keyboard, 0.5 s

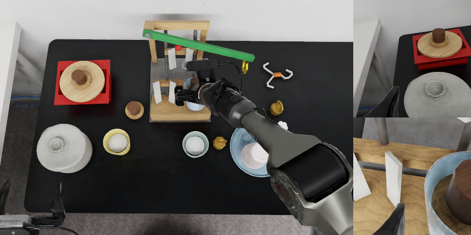R 63 749 299, -14 91 40, 98 9 15, 96. L -311 618 23, -6 33 94, 98 18 0, 100. Camera 859, 0 96 28, 100 0 0

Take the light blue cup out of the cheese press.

R> a2 f9 w4 x1
